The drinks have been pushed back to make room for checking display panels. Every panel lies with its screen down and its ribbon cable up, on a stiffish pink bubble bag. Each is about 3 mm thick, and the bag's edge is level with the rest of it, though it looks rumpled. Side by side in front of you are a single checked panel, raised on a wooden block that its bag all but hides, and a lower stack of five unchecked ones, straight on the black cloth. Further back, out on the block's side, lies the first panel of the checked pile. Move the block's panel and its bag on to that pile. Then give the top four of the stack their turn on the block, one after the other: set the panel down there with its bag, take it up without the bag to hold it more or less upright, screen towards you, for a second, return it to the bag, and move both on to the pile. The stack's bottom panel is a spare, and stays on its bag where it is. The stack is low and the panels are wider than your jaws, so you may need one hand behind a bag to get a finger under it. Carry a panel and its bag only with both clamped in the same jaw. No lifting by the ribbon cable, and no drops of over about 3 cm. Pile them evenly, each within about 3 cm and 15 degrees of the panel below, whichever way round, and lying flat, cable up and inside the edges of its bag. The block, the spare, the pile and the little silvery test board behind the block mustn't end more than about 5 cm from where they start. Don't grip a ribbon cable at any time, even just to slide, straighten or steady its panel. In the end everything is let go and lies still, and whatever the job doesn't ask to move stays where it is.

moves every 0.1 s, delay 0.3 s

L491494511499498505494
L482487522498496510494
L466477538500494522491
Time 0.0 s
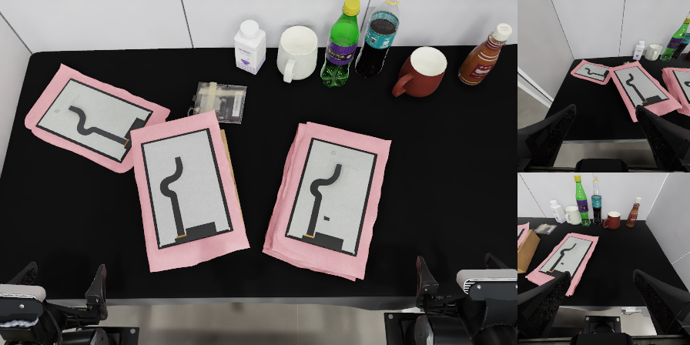C567 R575666284499553585600498503100 L425662281500549587600503498100

L454468548504493532494
L451464552506495540491
L452462551506497543494
L460463549505501544491
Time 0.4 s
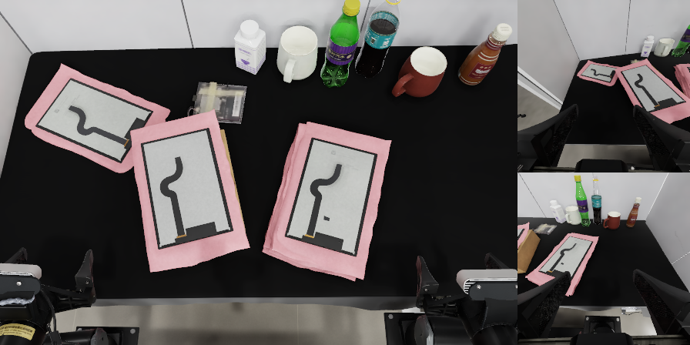C567 R575666284499553585600498503100 L417658290487551585598521502089

L467465548504504544494
L477470547502508544491
L484474547501511544493
L493481547499514542491
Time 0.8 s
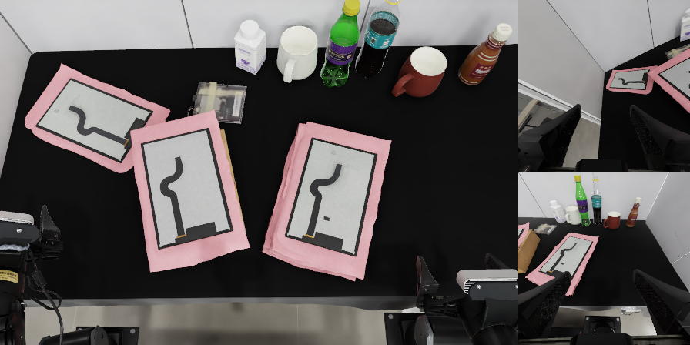C567 R575666284499553585600498503100 L402648305465537586577563504079

L500487546497517541494
L509497545495520539491
L514504544494523538494
L521514540494526535491
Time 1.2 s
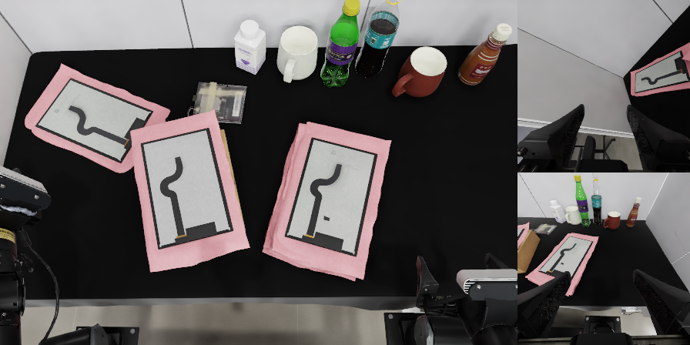C567 R575666284499553585600498503100 L398642320464522591540592494067

L526522537493529533494
L533533530491532529491
L536542525490534527493
L540550515489536522500
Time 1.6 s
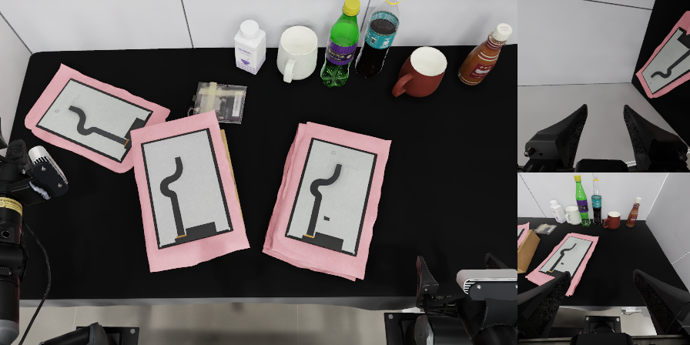C567 R575666284499553585600498503100 L403645333481519596496598480057

L542556508489538519500
L545558495489540513500
L546560486488541509500
L543556476488538503500
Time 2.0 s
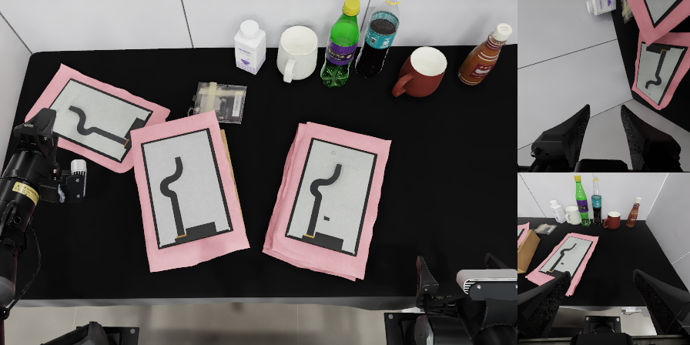C567 R575666284499553585600498503100 L415660341513531594462589476050

L538551471489535499500
L528542473490526496500
L521534478490519494500
L511521487493510495500
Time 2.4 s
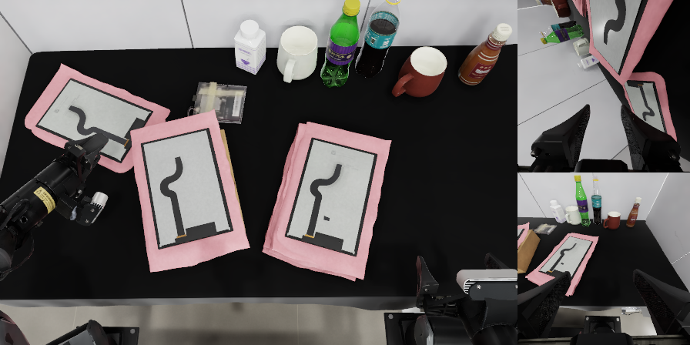C567 R575666284499553585600498503100 L429679335548544576448584485050

L505511493496504497500
L501504497
L501503498
L501503498
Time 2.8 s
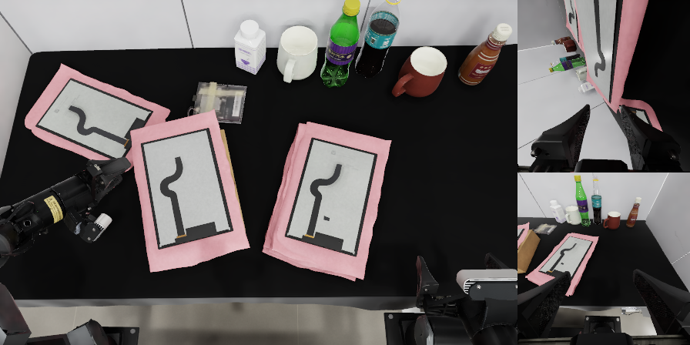C567 R575666284499553585600498503100 L434686330561547564449585487050

L501503498
L500502499
hold
hold
hold
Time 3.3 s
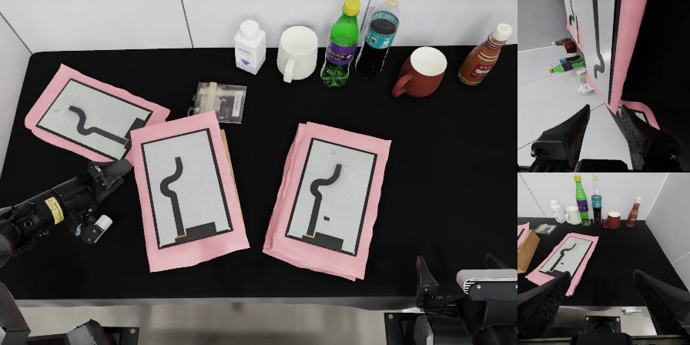C567 R575666284499553585600498503100 L434687330562547563449585486050

hold
L506512502
L513524503
L521528506
L526526508
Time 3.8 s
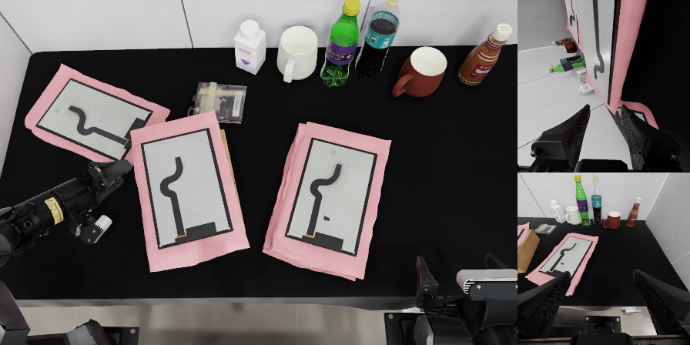C567 R575666284499553585600498503100 L434688330562547563450586486050

L529518510
L531512510
L519501507500498501491
L507492504500498501491
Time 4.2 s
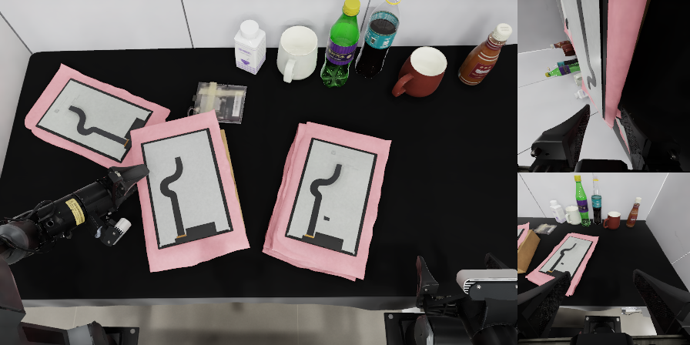C567 R575666284499553585600498503100 L442695331563546562451586487050

L500483502500499499483
L499473502501499497487
L503467503503500494479
L506465505504500492485
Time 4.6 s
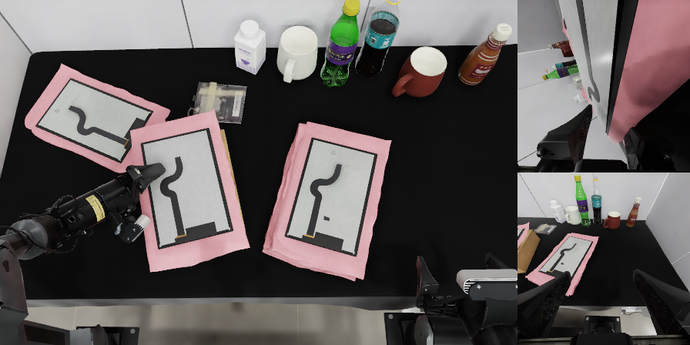C567 R575666284499553585600498503100 L448696333562547562451586485036

L509466505504500492476
L509471505503500493482
L507481505501499497490
L505490504500498501495
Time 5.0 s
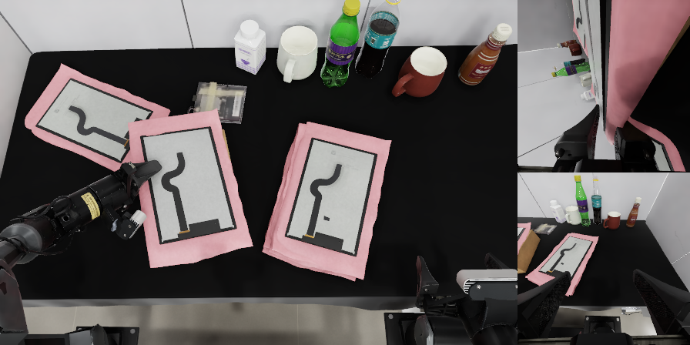C567 R575666284499553585600498503100 L450686333567539564458590488011

L503486504500499502495
L502481504501499502495
L501472504
L501464503
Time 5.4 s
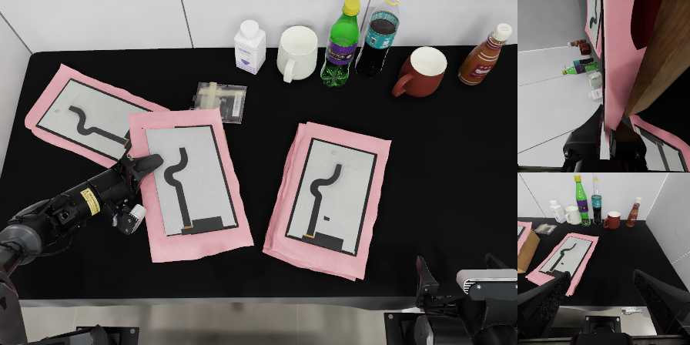C567 R575666284499553585600498503100 L452682334567537564461591488006

L501469503
L502477502
L502485502
L501487503
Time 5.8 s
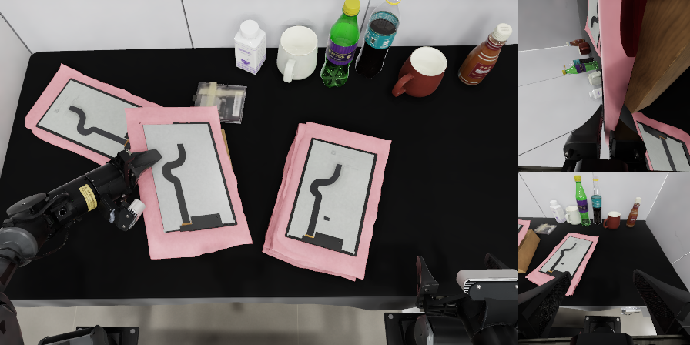C567 R575666284499553585600498503100 L452676334566540564459590487005

L501487504503499498495
L501487504503499498495
L501489503
L501492502
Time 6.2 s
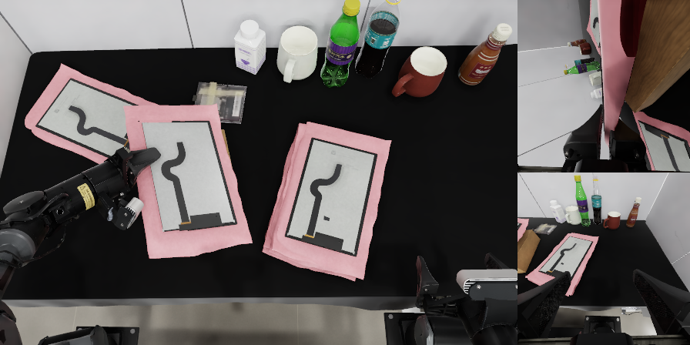C567 R575666284499553585600498503100 L452676334566540563459590487005

L501495501
L501497501
hold
hold
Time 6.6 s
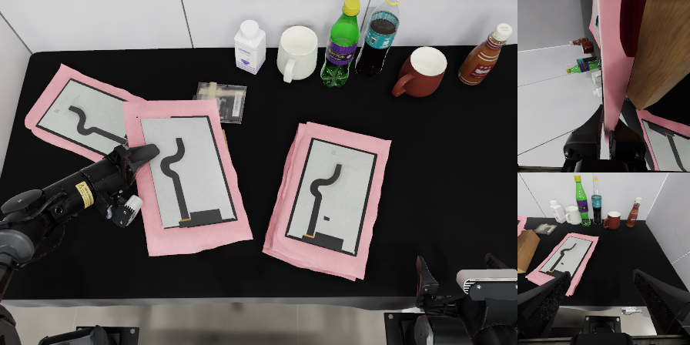C567 R575666284499553585600498503100 L452674335566538564459591488005

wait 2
L493488509504497501495
L487477518509493501495
L468474536510484500495
L451477550510476500495
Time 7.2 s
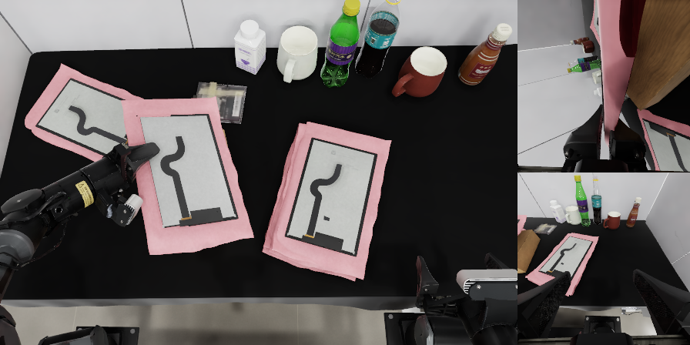C567 R575666284499553585600498503100 L452672335566537565460591489005

L435490556506471499495
L428504557502469499495
L424518551498469498495
L423526545496470498495
